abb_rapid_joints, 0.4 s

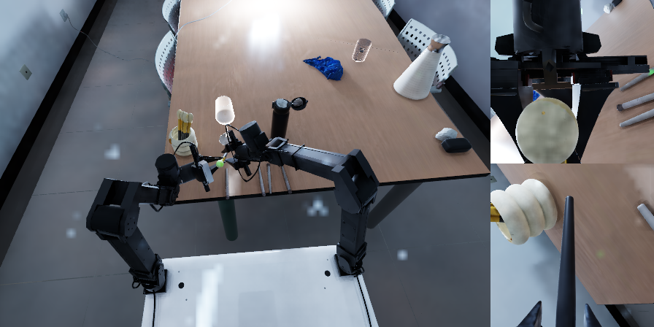R joints 39 107 78 -11 -13 98, 375 61 139, 41 65 -64, -61 -33 -73, 27. L joints -14 97 35 58 56 54, 342 79 158, 36 -93 -3, -61 -21 -76, 13. Camera -179 22 881, 57 -3 -82, -8 -100 -2
T_ROB_R: MoveAbsJ [39.3,106.6,77.5,-10.5,-13.4,98.0], vmax, fine, tool0;
T_ROB_R: g_MoveTo 26.8;
T_ROB_L: MoveAbsJ [-14.0,97.3,35.2,58.1,55.7,54.2], vmax, fine, tool0;
T_ROB_L: g_MoveTo 12.7;

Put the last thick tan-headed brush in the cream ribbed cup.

T_ROB_R: MoveAbsJ [38.4,103.9,79.1,-20.5,-12.6,87.4], vmax, fine, tool0;
T_ROB_R: g_MoveTo 27.3;
T_ROB_L: MoveAbsJ [-10.5,86.4,35.0,43.5,51.7,49.0], vmax, fine, tool0;
T_ROB_L: g_MoveTo 0.0;
